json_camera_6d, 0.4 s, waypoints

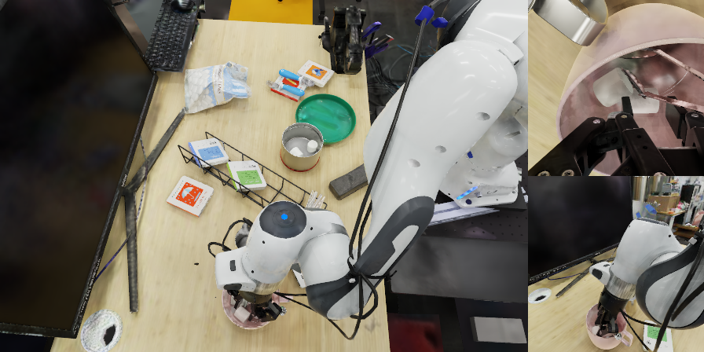R -41 297 754, -20 68 71, 78 55 -30, 36. Camera 854, 0 -46 -89
{"arm": {"position": [-0.041, 0.297, 0.754], "rotation": [0.587, -0.492, 0.643, 0.784, 0.546, -0.297], "gripper": 0.036}}

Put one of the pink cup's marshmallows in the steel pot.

{"arm": {"position": [-0.045, 0.301, 0.758], "rotation": [0.563, -0.506, 0.653, 0.799, 0.535, -0.274], "gripper": 0.036}}
